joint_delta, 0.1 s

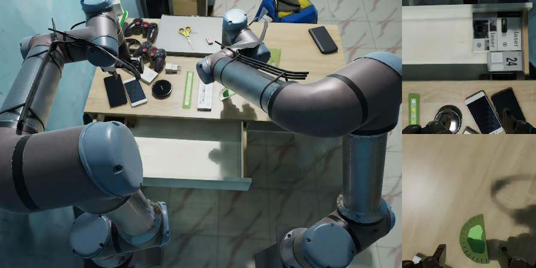R joints -57 -122 -89 -60 90 -79, 627 -63 69, 0 0 -100, -93 -38 1, 71. L joints -76 -94 -104 -73 90 16, 519 300 213, 0 0 -100, 3 100 0, 72. Camera -84 -6 997, 45 4 -89, 5 -100 -2

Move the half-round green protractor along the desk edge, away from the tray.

R504475477548500448499 L500500500500500500501
